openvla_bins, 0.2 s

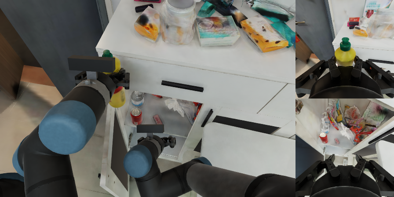R 53 164 781, 28 -2 96, 96 -4 -29, 74. L -109 -77 548, 6 -44 89, 100 7 -3, 58. Camera 1044, 0 -55 -84

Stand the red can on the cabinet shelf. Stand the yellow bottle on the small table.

132 121 126 126 128 128 224 128 128 128 128 128 128 55
